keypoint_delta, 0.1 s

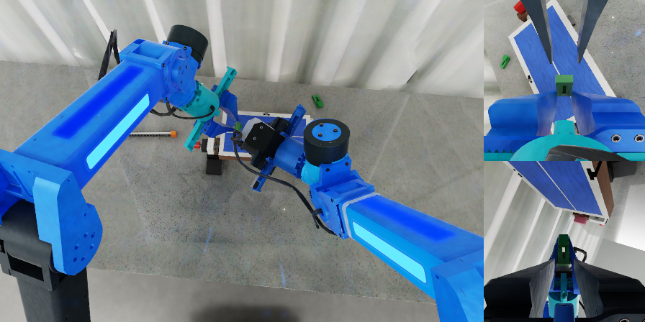R 14 539 282, -68 38 62, -50 38 -78, 24. L -18 562 315, 53 85 6, -51 38 -77, 16. Camera 750, 0 92 38, 100 0 0

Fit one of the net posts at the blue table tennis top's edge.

R493503506501495504497500497 L500500500508494512492505489
